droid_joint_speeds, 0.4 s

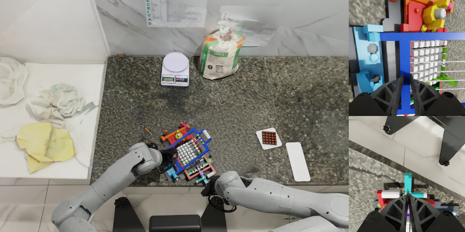R joints 22 -18 -53 -140 -67 -32 43, 286 -171 75, 29 15 -94, -49 87 -1, 2. L joints 59 -55 -40 -108 -139 10 66, 406 -12 65, 26 -50 -83, 39 -73 56, 14. Camera 8 12 1236, 47 -2 -88, -2 -100 2

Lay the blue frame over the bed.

[0.00, 0.00, 0.00, 0.00, 0.00, 0.00, 0.00, 0.99, -0.37, -0.37, 0.19, 0.33, -0.06, -0.10, 0.64, 1.00]
